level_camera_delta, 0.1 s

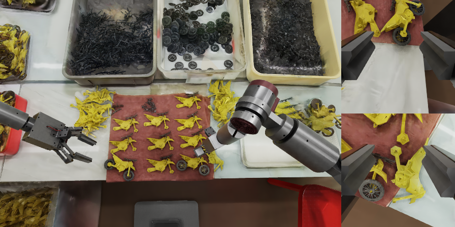R 134 782 116, -7 100 -1, 89 7 45, 52. L -273 724 98, 59 77 -26, -3 -30 -95, 51. Camera 820, 0 95 31, 100 0 0

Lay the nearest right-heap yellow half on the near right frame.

R503502502499504500501 L500500500500500500501
